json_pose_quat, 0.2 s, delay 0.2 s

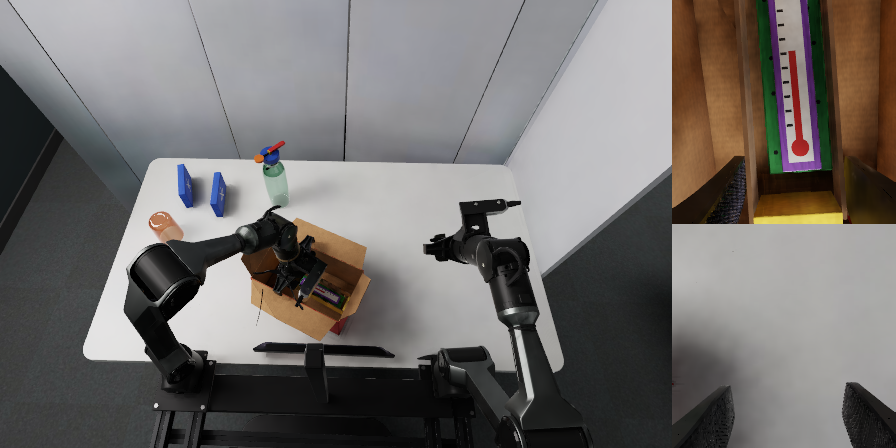R 227 -291 263, 55 3 -83, 7 -100 1, 59. L 220 52 80, -5 -15 -99, -90 43 -2, 51. Camera -158 -40 978, 51 1 -86, 2 -100 0
{"right": {"position": [0.227, -0.291, 0.263], "rotation": [0.004, -0.957, -0.034, -0.288], "gripper": 0.059}, "left": {"position": [0.220, 0.052, 0.080], "rotation": [0.061, 0.530, -0.844, 0.051], "gripper": 0.051}}

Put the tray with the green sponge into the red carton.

{"right": {"position": [0.228, -0.291, 0.263], "gripper": 0.060}, "left": {"position": [0.218, 0.055, 0.067], "rotation": [0.070, 0.535, -0.840, 0.046], "gripper": 0.047}}
